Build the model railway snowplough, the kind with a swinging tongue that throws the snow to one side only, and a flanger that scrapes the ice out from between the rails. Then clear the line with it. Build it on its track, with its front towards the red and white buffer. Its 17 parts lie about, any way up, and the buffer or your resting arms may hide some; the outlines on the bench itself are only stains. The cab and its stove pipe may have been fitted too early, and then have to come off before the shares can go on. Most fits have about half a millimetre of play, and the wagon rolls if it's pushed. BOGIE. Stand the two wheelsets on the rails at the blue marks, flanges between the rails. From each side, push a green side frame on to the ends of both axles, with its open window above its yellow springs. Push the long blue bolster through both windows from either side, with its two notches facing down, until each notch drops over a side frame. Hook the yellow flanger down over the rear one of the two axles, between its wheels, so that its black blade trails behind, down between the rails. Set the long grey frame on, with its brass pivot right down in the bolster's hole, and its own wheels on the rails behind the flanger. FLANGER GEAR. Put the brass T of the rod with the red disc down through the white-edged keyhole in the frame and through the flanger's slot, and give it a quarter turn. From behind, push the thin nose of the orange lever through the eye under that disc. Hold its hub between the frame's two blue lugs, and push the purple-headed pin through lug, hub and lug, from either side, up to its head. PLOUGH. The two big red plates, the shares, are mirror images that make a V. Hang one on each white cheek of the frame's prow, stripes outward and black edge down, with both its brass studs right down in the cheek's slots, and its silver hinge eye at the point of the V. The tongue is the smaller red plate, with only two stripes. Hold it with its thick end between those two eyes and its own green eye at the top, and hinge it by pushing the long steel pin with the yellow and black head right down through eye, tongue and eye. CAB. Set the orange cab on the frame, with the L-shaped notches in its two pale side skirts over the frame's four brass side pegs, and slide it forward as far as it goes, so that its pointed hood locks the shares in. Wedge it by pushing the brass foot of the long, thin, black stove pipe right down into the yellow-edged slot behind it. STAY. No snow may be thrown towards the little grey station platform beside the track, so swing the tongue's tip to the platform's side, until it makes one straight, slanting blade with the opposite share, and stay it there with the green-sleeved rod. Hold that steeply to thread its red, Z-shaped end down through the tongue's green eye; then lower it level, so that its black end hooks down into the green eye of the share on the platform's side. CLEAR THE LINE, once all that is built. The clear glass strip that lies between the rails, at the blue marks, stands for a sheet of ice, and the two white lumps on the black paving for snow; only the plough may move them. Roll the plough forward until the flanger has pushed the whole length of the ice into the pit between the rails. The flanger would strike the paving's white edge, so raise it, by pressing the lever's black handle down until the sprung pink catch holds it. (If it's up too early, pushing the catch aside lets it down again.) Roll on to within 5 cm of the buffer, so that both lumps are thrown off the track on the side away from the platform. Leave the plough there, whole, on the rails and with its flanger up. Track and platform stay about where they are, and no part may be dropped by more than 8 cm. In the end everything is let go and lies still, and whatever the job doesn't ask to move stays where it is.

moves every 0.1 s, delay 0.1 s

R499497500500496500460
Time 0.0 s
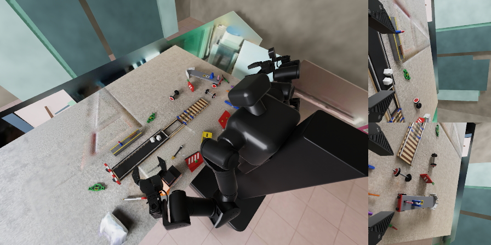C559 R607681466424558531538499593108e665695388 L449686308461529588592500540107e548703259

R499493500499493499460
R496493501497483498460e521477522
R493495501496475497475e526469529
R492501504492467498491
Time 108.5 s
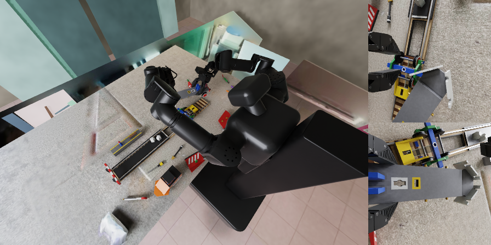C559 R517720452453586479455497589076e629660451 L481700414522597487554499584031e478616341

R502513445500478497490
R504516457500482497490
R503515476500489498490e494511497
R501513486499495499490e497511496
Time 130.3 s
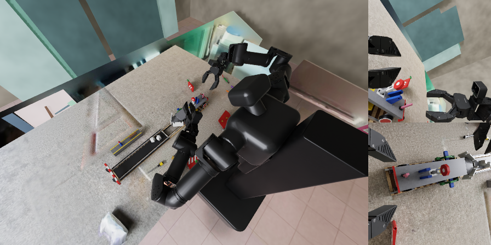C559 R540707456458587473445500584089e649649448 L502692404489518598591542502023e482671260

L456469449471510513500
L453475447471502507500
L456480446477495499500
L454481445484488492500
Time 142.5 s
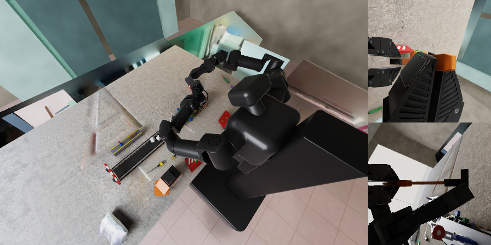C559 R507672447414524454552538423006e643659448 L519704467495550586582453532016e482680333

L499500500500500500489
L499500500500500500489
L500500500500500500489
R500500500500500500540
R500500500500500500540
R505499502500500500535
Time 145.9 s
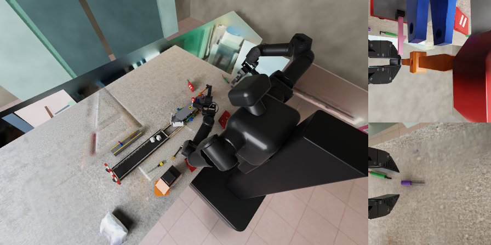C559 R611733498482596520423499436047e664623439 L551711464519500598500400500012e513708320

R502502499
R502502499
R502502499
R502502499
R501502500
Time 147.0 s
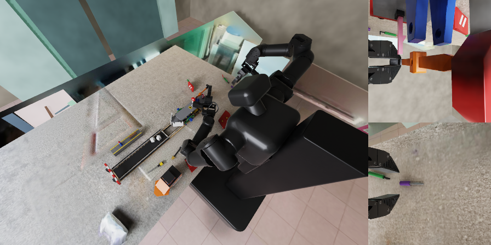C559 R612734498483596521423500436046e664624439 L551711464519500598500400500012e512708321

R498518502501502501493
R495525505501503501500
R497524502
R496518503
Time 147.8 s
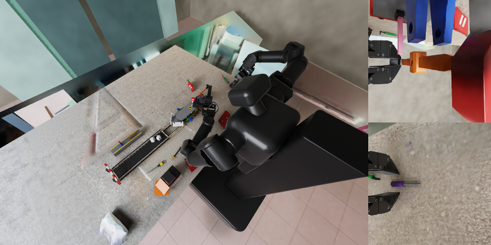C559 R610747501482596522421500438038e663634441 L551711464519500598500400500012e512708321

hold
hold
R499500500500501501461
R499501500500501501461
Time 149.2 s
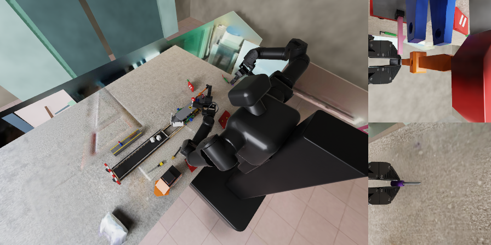C559 R605737502477595522420495440012e663631440 L551711464519500598500400500012e512708321

R438466512500505527490
R434473505499505529490
R432480496498502528490
R431485489498500527490
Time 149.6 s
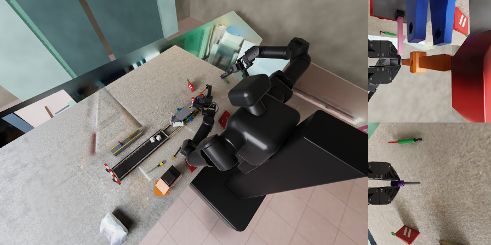C559 R579723506444579525424463446013e664631440 L551711464519500598500400500012e512708321

R431487483497497522490
R431489476497495517490
R430485473497493511490
R433486468498492506490
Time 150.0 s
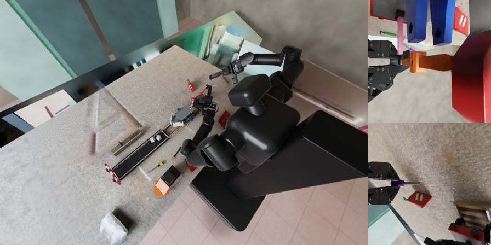C559 R551720498424562518440442445013e660643442 L551711464519500598500400500012e512708321

R433481466499491500490
R436483460499490493490e454547510
R436477458499490488490e437540513
R438477456499491484490
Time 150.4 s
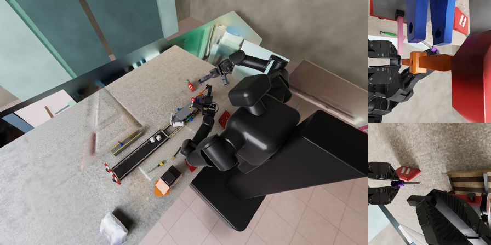C559 R527718482428569507442446439012e645659446 L551711464519500598500400500012e512708321

R443479453500492481490
R464485469501495488490
R468489466501495485490
R482501464501497482490
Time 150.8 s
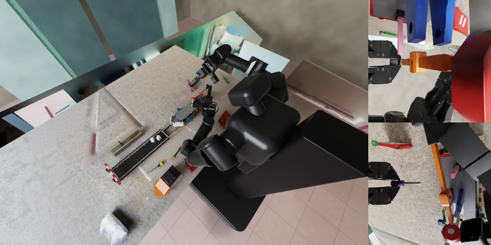C559 R510713466449586501435462435012e619664450 L551711464519500598500400500012e512708321

R483503453501495487490
R501508474501498492490
R503506482
R504504495
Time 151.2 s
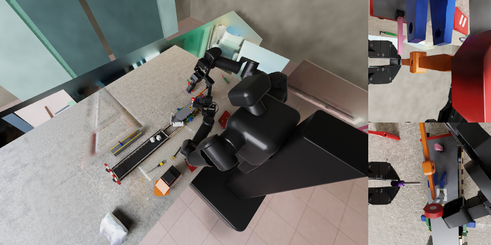C559 R507715453463593500432474431013e607664450 L551711464519500598500400500012e512708321

R502502499
hold
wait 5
R501499499 L500503500
R502499497 L500506499
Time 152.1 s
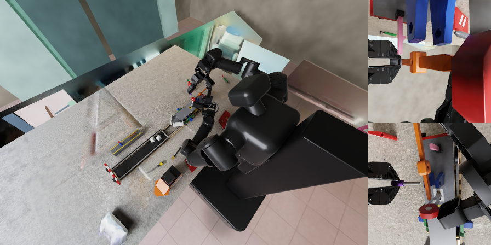C559 R508716452464593500432474431013e608665449 L550711464519500598500400500012e512708321

R503499496 L500510499
R504500496 L501511499
R504500496 L502511499
R504500496 L503510499
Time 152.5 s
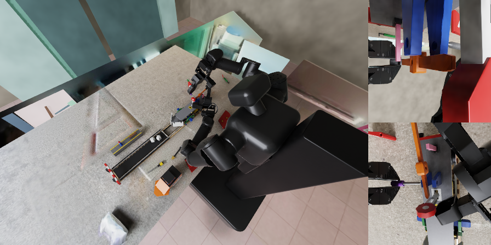C559 R508716451463593500432474431013e610665450 L550713464518500598501400499012e512708321

R504500496 L503507500
R504500496 L503504500
R503501497 L503501499e496498503
R501501498 L503501499e496498503
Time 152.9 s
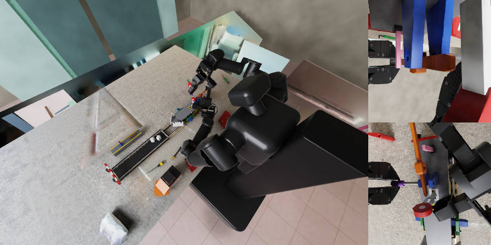C559 R510715449463593501432474432013e612665450 L550715464518500598500400500012e512708321

R501501499
R501501499
R501501499
R501501499
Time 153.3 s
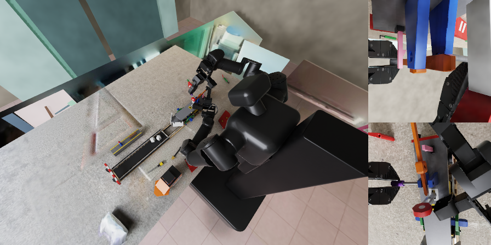C559 R510715449463593501432473432013e612665450 L550715464519500598500400500012e511707321

R501502499
hold
hold
hold
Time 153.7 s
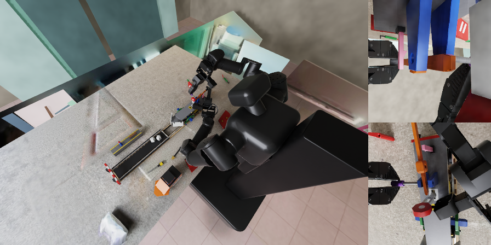C559 R510715449463593500432473432013e612665450 L551716464519500598500400500012e511707321

L500500498500501500490
L502501496500503500490
L504501494501505500490
L504500494501505500490
L502501494500504500490
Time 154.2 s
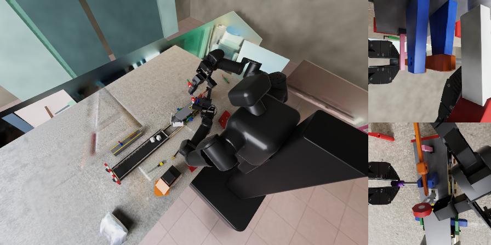C559 R510715449463593500432473432013e612665450 L551716462523499597500400499012e509707320

L502500495500504500490
L499500495
L497499495
L496499495
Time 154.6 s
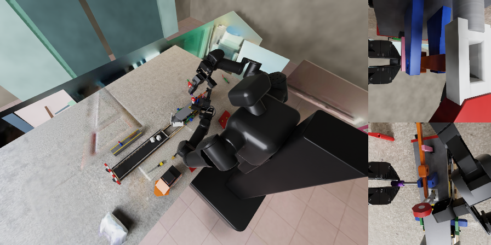C559 R510715449463593500432473432013e612665450 L551716460527500596500400499012e506706318

L496500495
L495500495
L494500495e493498497
L493500495
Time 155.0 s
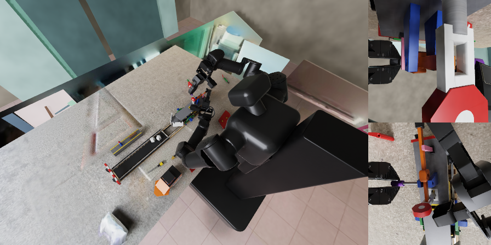C559 R510715449463593500432473432013e612665450 L550716458528499596500400499012e504706316

L494500496500499500490
L495500496
L495500496
L497501497
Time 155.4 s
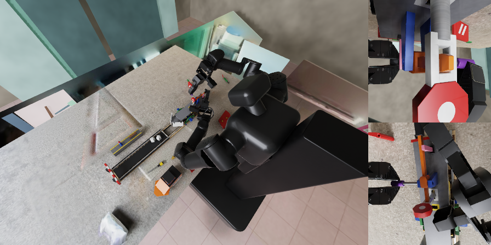C559 R510715449463593500432473432013e612665450 L548716456527499596500400499012e502706315

L499500499
hold
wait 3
R502500498
R503500496
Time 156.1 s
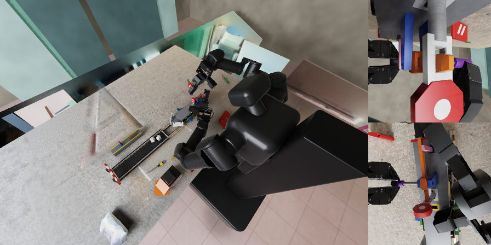C559 R510715449463593500432473432013e612665450 L547716456526499596500400499012e502706314

R505500495
R504499496
R504499496
R504498497
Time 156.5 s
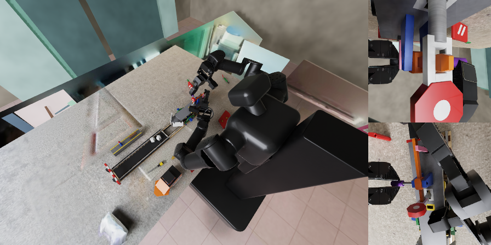C559 R512716447464593500432474431013e614666450 L547716456527499596500400499012e502706314

R504498496
R504498496
R504498496
R504498496
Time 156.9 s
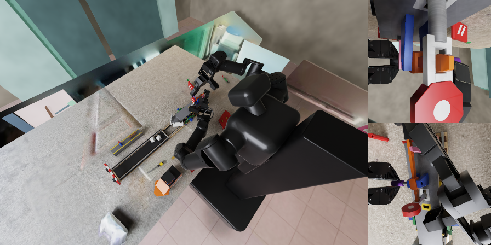C559 R514716445464593500432474431013e616666449 L547716456526499596500400499012e502706314

R504498496
R504498496
R504498497
R504498497
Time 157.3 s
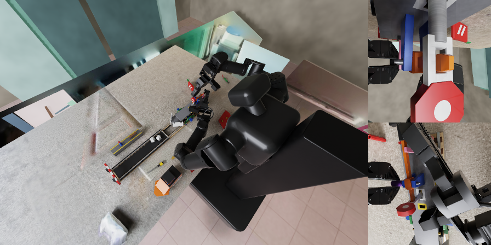C559 R516716443464593500432474431013e618666449 L547716456526499596500400499012e502706314

R502498499
hold
hold
hold
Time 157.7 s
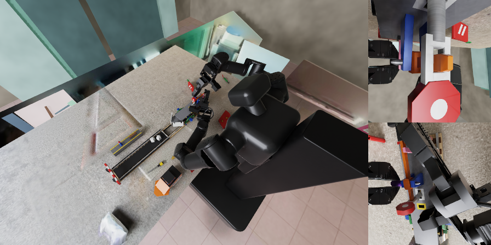C559 R517716443463593500432474432013e620667449 L547716455527499596500400499012e502706314

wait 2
R500499499500500501514 L499501500500499500514
R500498499500500501514 L499501500500499500514
R502493500500500500512 L499500494500500500512
R502486502500500501505 L499500489500500500505
R505475503 L496501479
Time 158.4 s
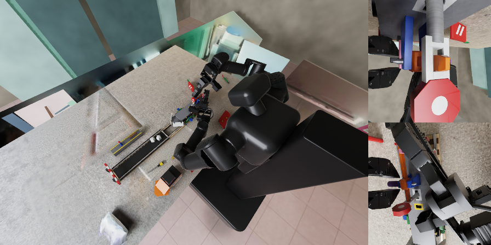C559 R518716441464593499432474431025e620666449 L546716454526499597500400499024e501706312

R508467503 L495501470
R505471504 L496501474
R503479503 L499501482
R500488502 L502501491
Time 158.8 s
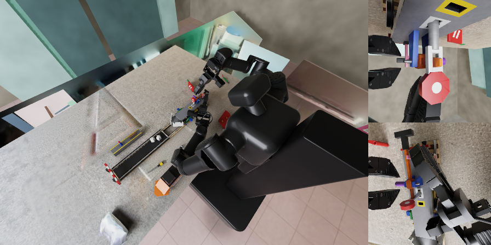C559 R522707441464593499433473431025e623663451 L543716445525499597500400499024e498705304

R498492503e501492503 L503500497
R498495503e501493502 L503499499
R498495502 L503499499
R497496501 L503499499
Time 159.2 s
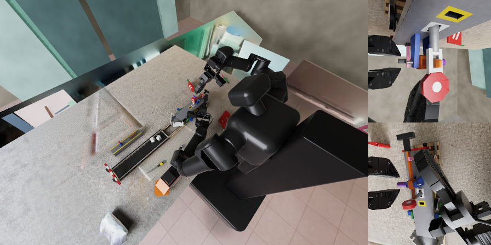C559 R522705442464593500432474431025e624661451 L543716444525500597500400500024e498705303

R497496501 L502500499
R498497501
R498498501
hold
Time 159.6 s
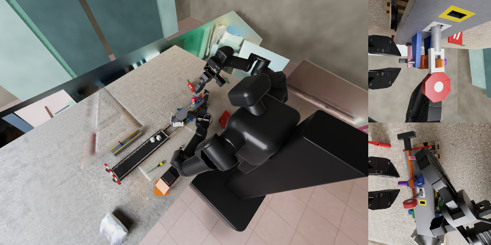C559 R521704442463593500433473431025e624661451 L543716443525500597500400500024e498705303

hold
hold
hold
R501494500500501500536
R502489499499501500536
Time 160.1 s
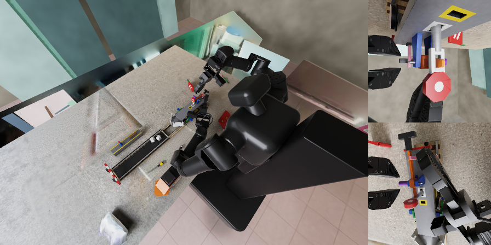C559 R521704442463593500432473432030e624660451 L543716443526499597500400500024e498705303

R510480494494502499526
R517473491488503499510
R533478483479509498500
R548487475470515496500e559479493
